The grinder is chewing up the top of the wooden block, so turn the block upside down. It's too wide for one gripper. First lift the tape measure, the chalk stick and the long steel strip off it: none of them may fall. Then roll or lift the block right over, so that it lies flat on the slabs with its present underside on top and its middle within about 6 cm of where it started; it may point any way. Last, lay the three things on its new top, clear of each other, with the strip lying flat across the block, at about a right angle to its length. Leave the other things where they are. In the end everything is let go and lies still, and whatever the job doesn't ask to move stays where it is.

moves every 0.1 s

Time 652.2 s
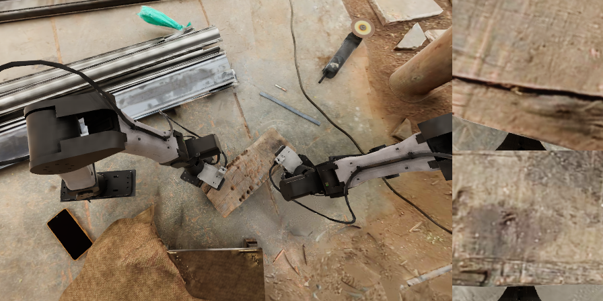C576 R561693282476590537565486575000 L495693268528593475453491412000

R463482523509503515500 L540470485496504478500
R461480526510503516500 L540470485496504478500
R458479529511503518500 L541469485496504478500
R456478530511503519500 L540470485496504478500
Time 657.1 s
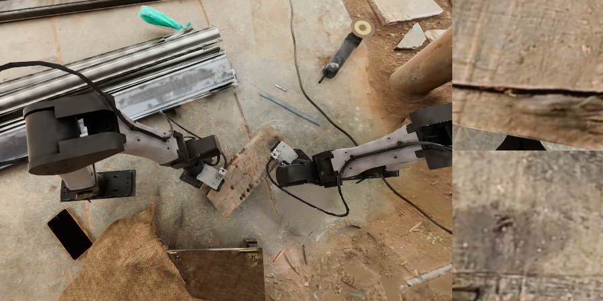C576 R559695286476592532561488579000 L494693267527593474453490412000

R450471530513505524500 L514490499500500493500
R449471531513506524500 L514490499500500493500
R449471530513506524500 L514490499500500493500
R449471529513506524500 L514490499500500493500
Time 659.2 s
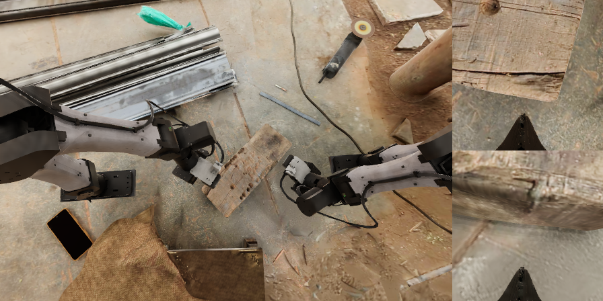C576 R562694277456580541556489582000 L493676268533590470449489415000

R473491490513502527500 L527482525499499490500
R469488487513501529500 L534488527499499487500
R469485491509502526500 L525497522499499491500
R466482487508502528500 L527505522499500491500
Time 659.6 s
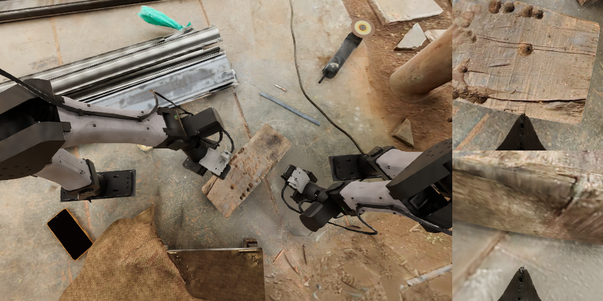C576 R558695274442567547554488583000 L502671271542584465447491415000

R466481485509501529500 L531505524499500489500
R472484487508501525500 L531503526501499489500
R474483488508501524500 L530502526501498489500
R476482490507501523500 L527502525501498489500
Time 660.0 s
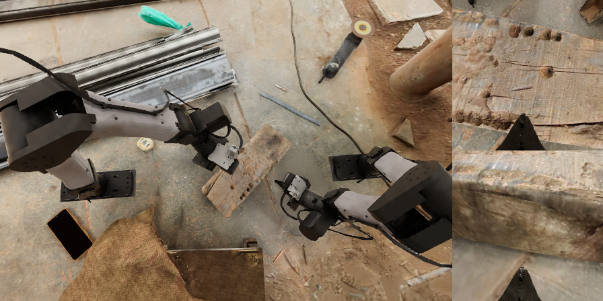C576 R551695270431552550554491584000 L510671274548579461445493417000

R478484489507501522500 L526504524501498490500
R481485491507501519500 L523505524502498491500
R482484491507501518500 L518507522502498493500
R483485492507500517500 L514508521503497494500
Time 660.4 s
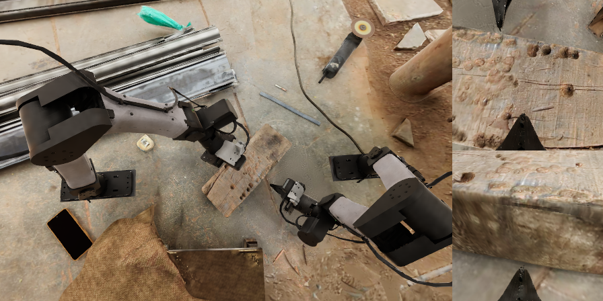C576 R547694267425542551554494584000 L515671276553574459444495417000

R485486493507500515500 L511510521503497495500
R487486494507500514500 L509512520503497496500
R487485493506501514500 L509512521503496496500
R487486492506501514500 L509512521503496496500
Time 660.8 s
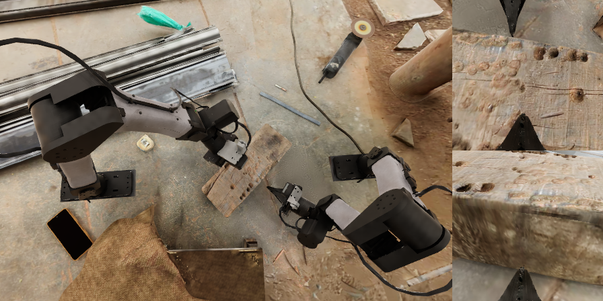C576 R544694265421533551553495585000 L518673277555572458443495418000

R489487494505501512500 L509510521503496497500
R492487497504501510500 L507508520503496498500
R495487499503502508500 L505506519504496498500
R497489500503502507500 L503506519504496498500
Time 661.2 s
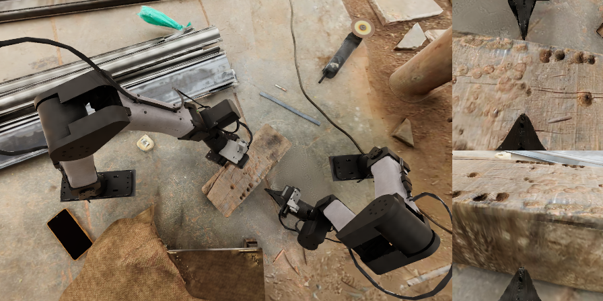C576 R542693264418527551552497586000 L519674277556571458443496418000

R498491501503503505500 L502506518503496499500
R499492501503503505500 L501507518503496499500
R499492502503503505500 L501507518503496499500
R499492502503502504500 L501507518503496500500
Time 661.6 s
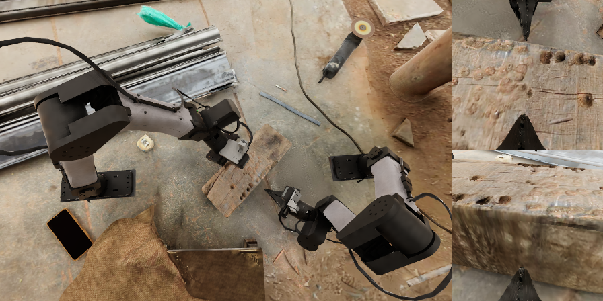C576 R542692263418526551552497586000 L519674277556571458443497418000

R499493503503502504500 L501508518504496500500
R499493503503503504500 L501507518504496500500
R500493503503503504500 L501508518504496500500
R500493503503503504500 L501508518504496500500
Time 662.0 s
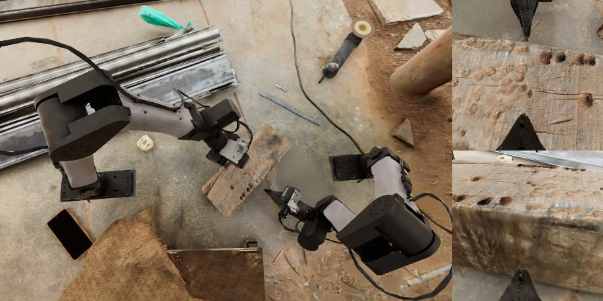C576 R541692263418526550552497586000 L520674277557571458443497418000

R500494503503503504500 L501508518504496500500
R500494503503503504500 L501508518503496500500
R500494503503503503500 L501508518504496500500
R500494503503503503500 L501507516503496500500
R500494503503503503500 L501505513503497500500
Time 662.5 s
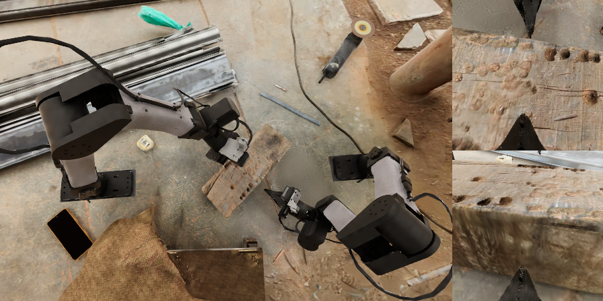C576 R541692263418526551552497586000 L519675279557571458444497418000

R499493503503502504500 L501505513503497500500
R499493503503502504500 L501505513503497500500
R500495503503502503500 L501505513503497500500
R500495502502502503500 L501505513503497500500
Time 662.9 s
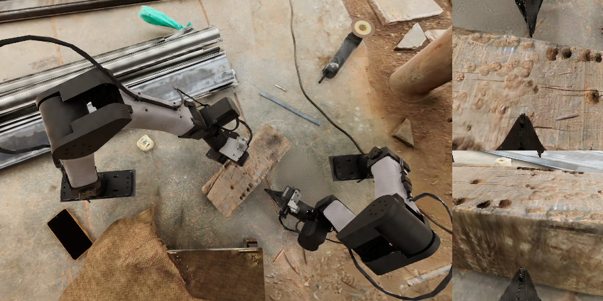C576 R541692263418524551552497585000 L520675279557571459444497417000

R500496502502502503500 L501505511503497500500
R500496502502502503500 L501504508503498500500
R500496502502502502500 L500503504503499500500
R500496502502502502500 L500503503
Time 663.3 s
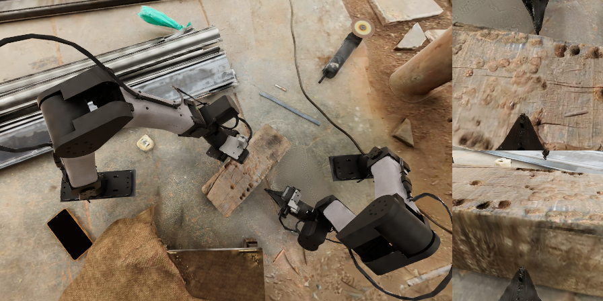C576 R541691263418524551552497585000 L520675281558571460445498417000

R500496502502502502500 L499503503
R500496502502502503500 L499503503
R500496501502502503500 L499503503
R498495504502502503500 L499506503
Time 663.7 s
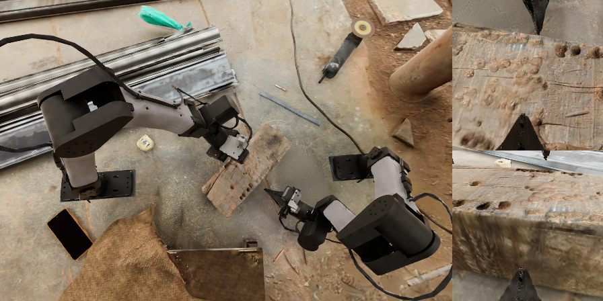C576 R541691263418524552552497585000 L520675281558571460445499417000

R496495506502503502500 L500509503
R496495508502503503500 L500510503
R494495508502503503500 L499511503501500501500
R493494510502503503500 L500510503
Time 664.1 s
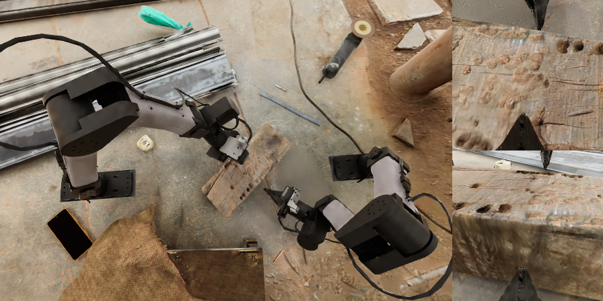C576 R540691264418523552553497585000 L520678281558571460444498417000

R493494509502503503500 L500509503
R493495509501502502500 L501508503
R493496509 L501508503
R493497509 L501508503
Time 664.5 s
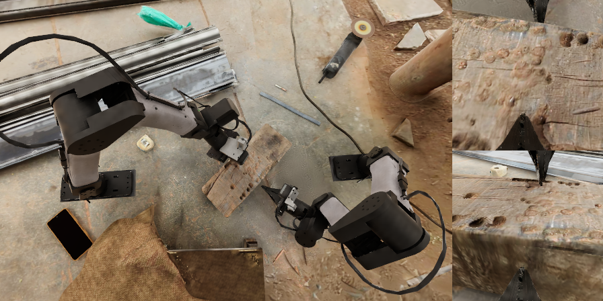C576 R538690266419521554555497584000 L520680281558571460444498417000

R493498508 L500508503
R493499507 L500509502
R494500506 L499511502
R493500507 L498513501
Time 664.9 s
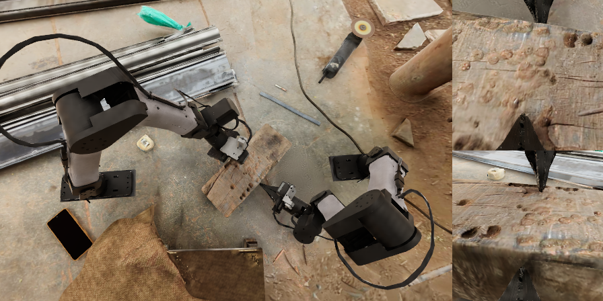C576 R537689268419520555555496583000 L521680282559570460444499417000

R492500508 L497516501
R491500508 L497517500502499503500
R500500500500500500500 L500500500500500500500
L500500500
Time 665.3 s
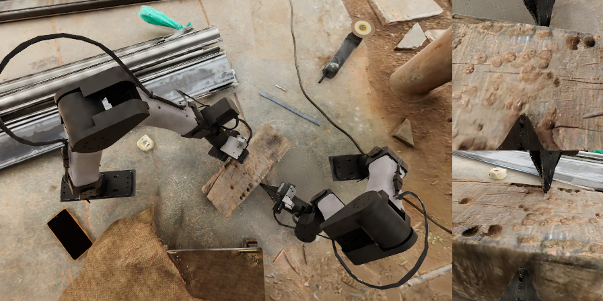C576 R537690268418520554554494584000 L521680282560568459444500417000

hold
R499499502
R496499504 L498502499
R494499504 L498502499
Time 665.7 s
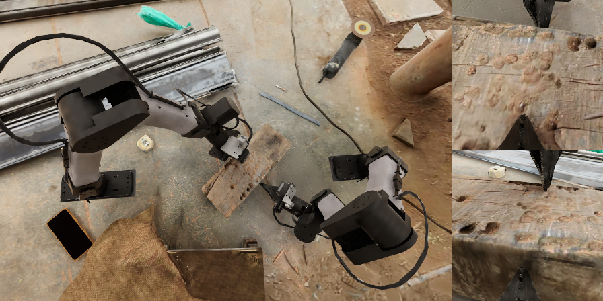C576 R537690268418521554554494584000 L522680282561568459444500417000

R493499504 L498502499
R500500500500500500500 L498502499
L498502499
L498502499
L498502499
R497494504498503503500 L491508500500499505500
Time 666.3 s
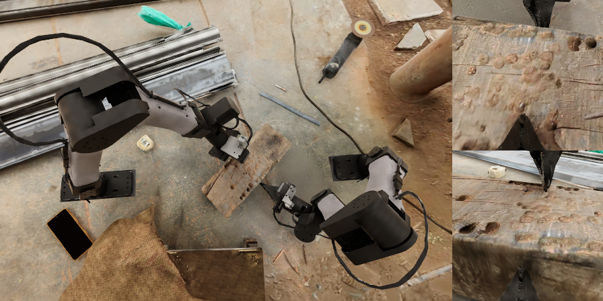C576 R537690268418521554554493584000 L522680282560569459444500417000

R495489507496505506500 L483514502501498509500
R494483510495508509500 L477520503501497513500
R493477512494510512500 L470525505502496516500
R492470516494513516500 L463531506502494520500
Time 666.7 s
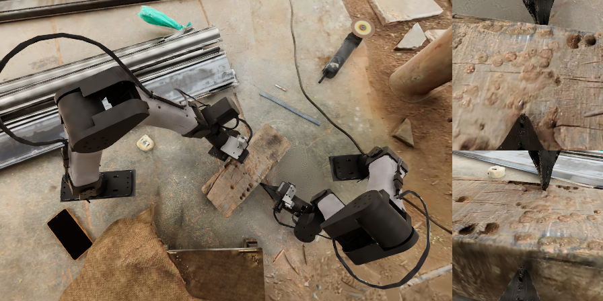C576 R537690268419521554554495584000 L521680282560569459443501418000

R492463519494516519500 L456536506502493524500
R491462519494516519500 L455536507502493524500
R490461519494516519500 L455535507502493524500
R489461519495514518500 L454535508502493523500
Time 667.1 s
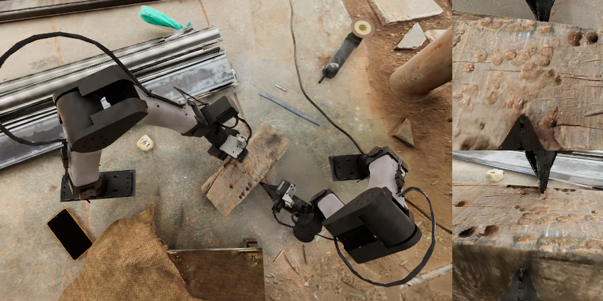C576 R537688269419521555556498583000 L521680283559570460443501418000

R489461519495513517500 L454534509502493523500
R486458520495512516500 L451534511501493523500
R484456521495511515500 L449533513501493522500
R481457522496508512500 L448532514501494521500
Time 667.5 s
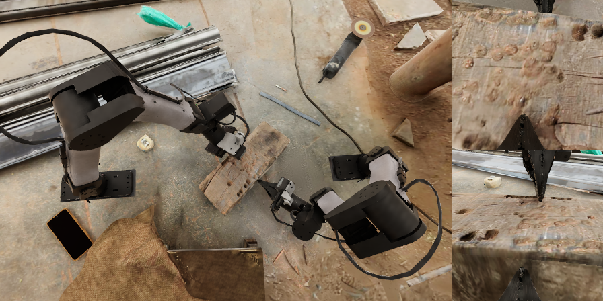C576 R535685270420520557558500582000 L519680285559570460444500417000

R479459522496506510500 L448531515502494520500
R478463522497503507500 L458518512502496515500
R477467521498501505500 L468504509501498509500
R477473520499500504500 L479491500500500506500
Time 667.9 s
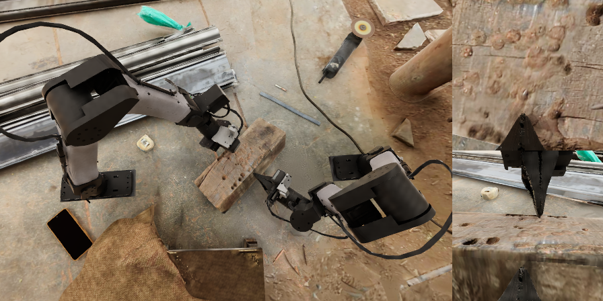C576 R530678275421520558559501581000 L513680291557572462446499416000

R477477518500499502500 L491478492500501503500
R481483514 L497475488
R480486514500497500500 L501473491
R479489515500496498500 L502476491
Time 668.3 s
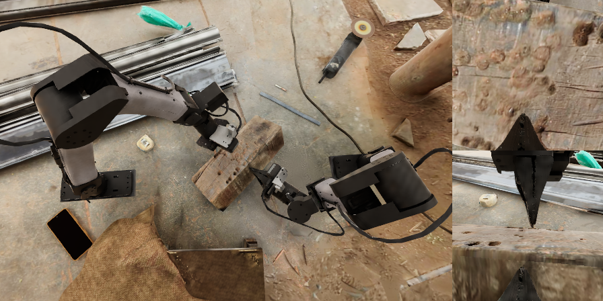C576 R526675279421519558559501581000 L512677289555574461445497416000

R476491516500495497500 L498481495
R475494517501495496500 L496484499
R475499516502495495500 L493489504498499497500
R476502515502494493500 L490494506497500495500
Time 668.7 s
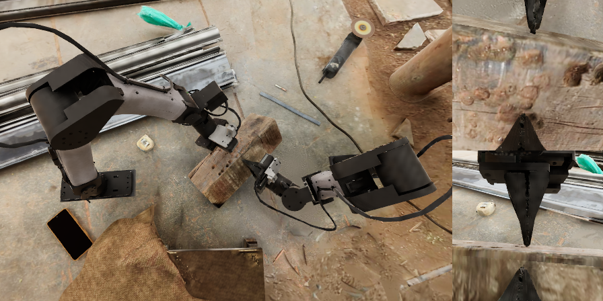C576 R521672284421519558559501581000 L511676289554574461445496416000

R475504515502493493500 L489495505495501492500
R474506514501493493500 L489496501493502490500
R476508513502493493500 L487497498490504486500
R477510511502493493500 L487497496487505482500
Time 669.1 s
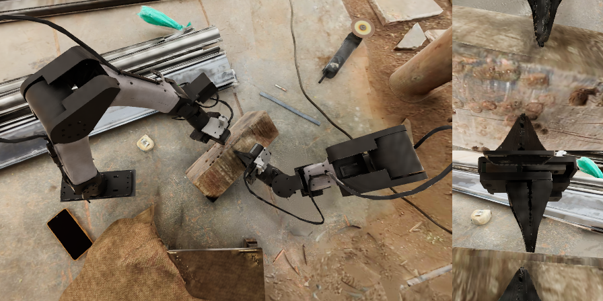C576 R513670291421520558559501581000 L507676296560569460448497415000

R494505500500493491500 L488498495485507479500
R510498489498494489500 L487498494484507478500
R522497488494496485500 L488498493484507477500
R526494490489498485500 L489496492484507476500
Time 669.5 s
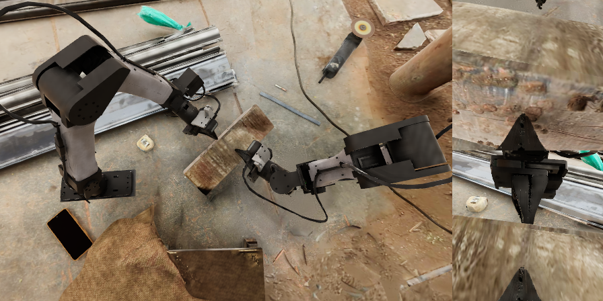C576 R516670292423530556558497582000 L501679301570556455448495415000

R526500497486500484500 L492493489485507476500
R530512501484500479500 L495489487485508476500
R533521504483501476500 L498487486487508479500
R534522506482501476500 L500484485487507481500
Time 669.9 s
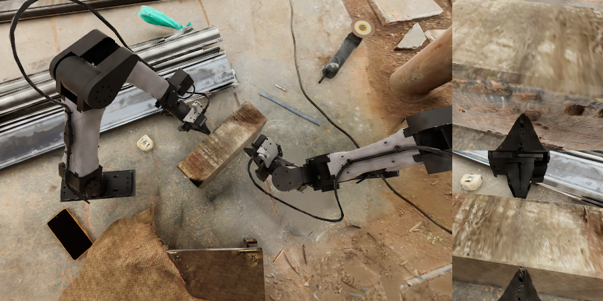C576 R524669292430549552559498581000 L496684306575545452447498415000

R532519506482502477500 L499485487492507490500
R528513503481501478500 L496489491496506498500
R524508502481501480500 L490493492500505506500
R523506501481501481500 L484500493504505513500
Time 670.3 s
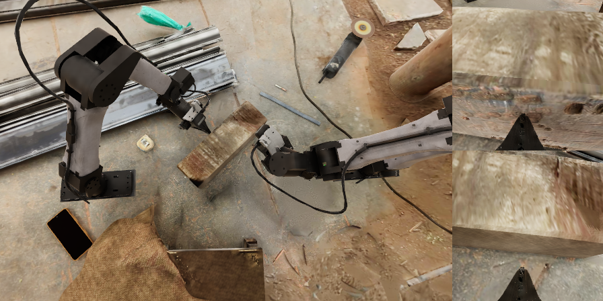C576 R534674296447571546562497578000 L496683306573545449442501418000

R523508502482501482500 L472505488508506519500
R523510503483501483500 L464504486512507522500
R516515508486500488500 L461498476514508522500
R509519512489499493500 L458496464513508524500
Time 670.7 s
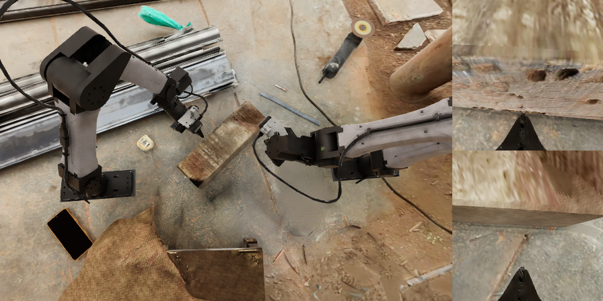C576 R542678300462585538567497575000 L488686303561564452437501422000

R501513507493497497500 L467497469508506518500
R498517507494495498500 L471498469507506518500
R495516507495495500500 L472500472506505517500
R494517509496495500500 L471499469506505517500
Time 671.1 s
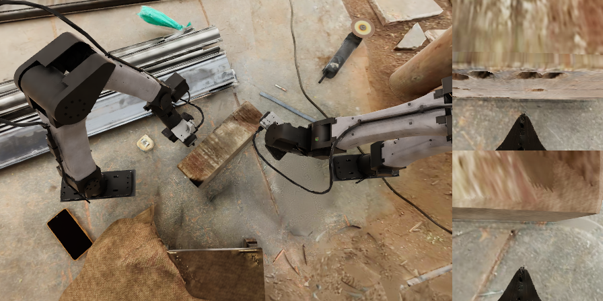C576 R545683304468589534567496574000 L481686296547577456432500427000

R493512507497495502500 L478497476503503513500
R492509504498495503500 L479497479502501512500
R492508504498495503500 L479497480501500512500
R494509505498496502500 L479496477501500512500
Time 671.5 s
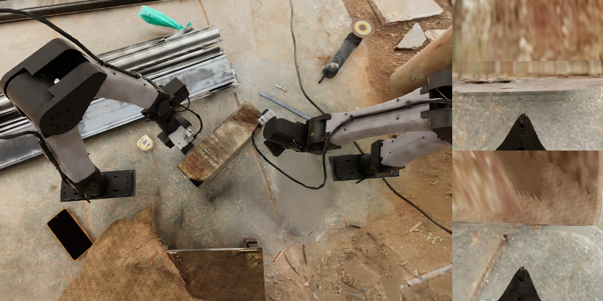C576 R545686307469589532567496574000 L477687292539583460429499430000

R495509504498496502500 L482495479501500510500
R494508503498496503500 L482496480500500510500
R494507503498496503500 L482497481500499510500
R495508503498496502500 L482497481499499509500
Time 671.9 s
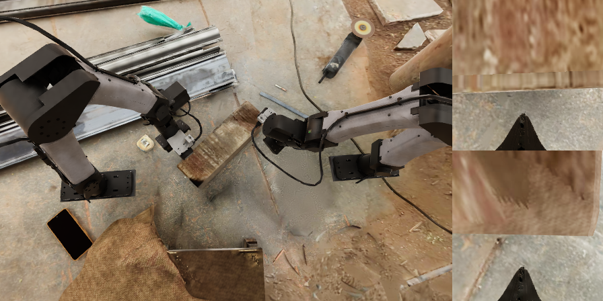C576 R545688309470590532567497574000 L475686290533587463428498431000

R495508503498496502500 L481496480499500509500
R494506501498496502500 L484496483499499508500
R493503499498496503500 L486496485498499507500
R493501498499496504500 L487497486497498506500
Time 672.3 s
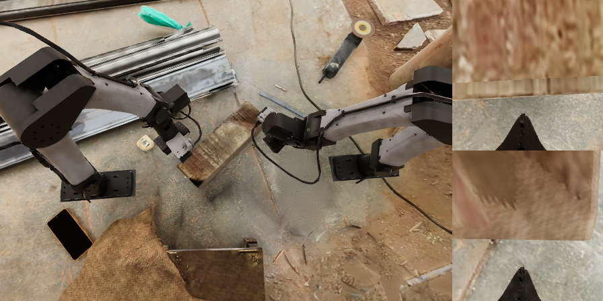C576 R546690309471591531567496574000 L474686289530588464427497432000

R492501498499496504500 L487497487497498505500
R493501499499496504500 L487496487497498505500
R494501498499496503500 L488496487497498505500
R495502498499497503500 L489496487497498504500
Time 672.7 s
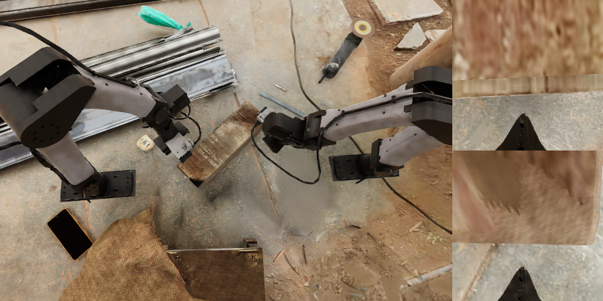C576 R545689310470590531567497574000 L473687288530589465427497431000

R495502498499497503500 L489496487497499504500
R495502498499497503500 L489496487497499504500
R495502498499497503500 L489495487497499504500
R495502498499497502500 L489495487497499504500
R495502498499497502500 L489496487497499504500
R496502498499497502500 L489496487497499504500
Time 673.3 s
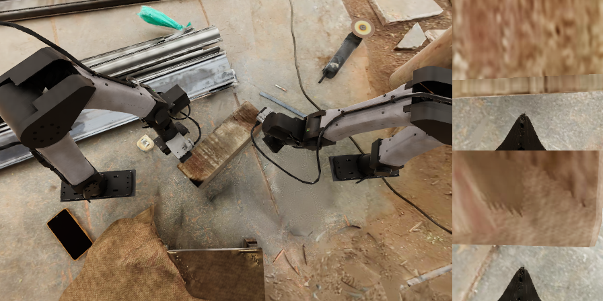C576 R545689310469590531566497575000 L473687288530589465427497431000

R496501498499497502500 L489496487497499504500
R496501498499497502500 L489495487497499504500
R497502498499498502500 L489496487497499504500
R497501498499498502500 L491496489497499503500
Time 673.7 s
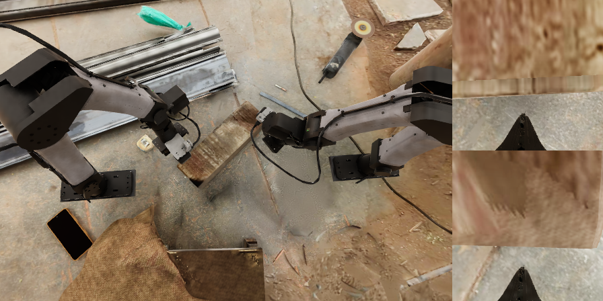C576 R544689309469590531566497575000 L473686288529589464427496431000

R497501498499498502500 L492497491497499503500
R497501498499498502500 L492498491497499503500
R497501499499498502500 L492498491497499503500
R497501498499498502500 L492498491497499503500
R497501498499498502500 L492498491497499503500
R497501499 L492498491497499503500
R497501498499498502500 L493498491497499503500
R497501498499498502500 L493498491497499503500
R497501499 L494497493498499502500
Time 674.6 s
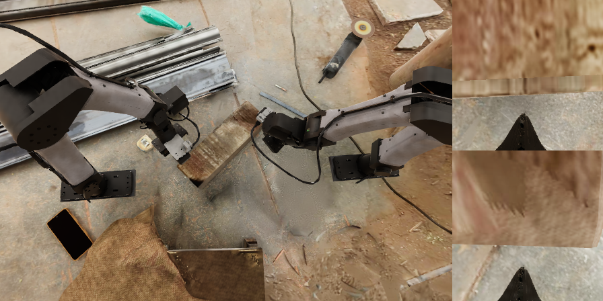C576 R544690309469590531566497575000 L472686287528589463428495431000

R497501499499498502500 L495497493
R497501499 L495498494
R497501499 L495498494
R497501499 L496498494
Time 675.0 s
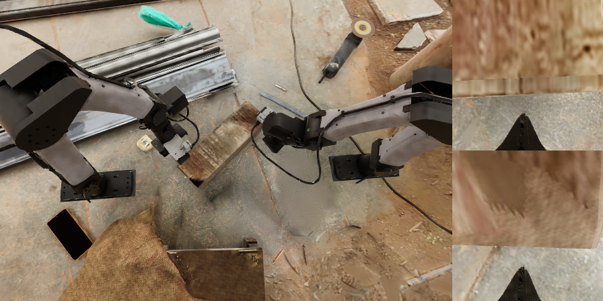C576 R544690310468590530566498575000 L472686287528589463428495431000

R497501499 L496498495
R498501499 L496498495
L496498495
L496498495
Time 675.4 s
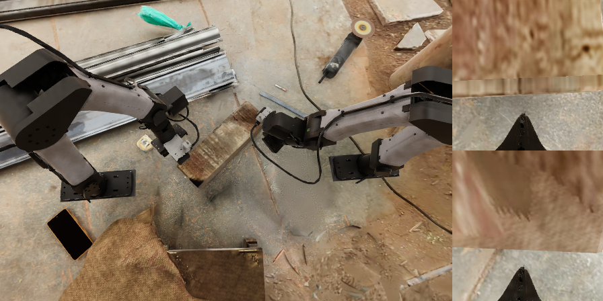C576 R544690309467589530565499576000 L472686287528589463428494431000

L496498495
L496498495
L497498495
L498499497
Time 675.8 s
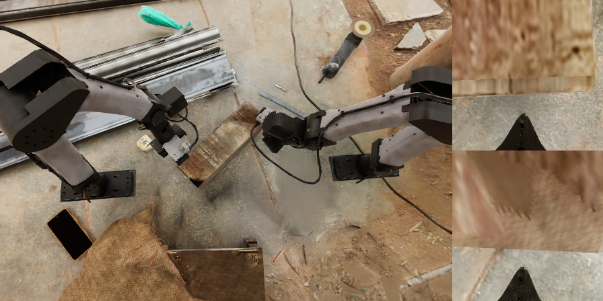C576 R544690309467590530565499576000 L471686286528589463428494431000

L499499498
hold
hold
R500490499497499499500 L500490499503499503500
R500480499494499499500 L500479499506499505500
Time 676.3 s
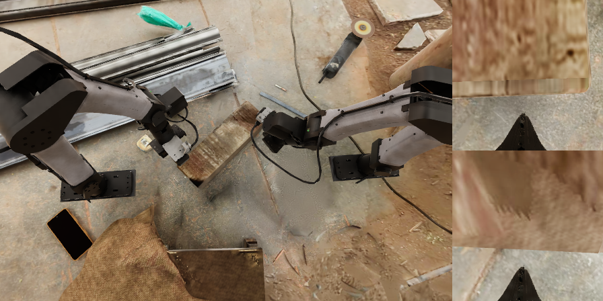C576 R544690309467590528565499576000 L471684285527589464428493431000

R500460499488497499500 L501462500512498509500
R494439499484496500500 L500451501515496513500
R486436505480494501500 L507455497518494516500
R487447507477493498500 L514463492520493518500
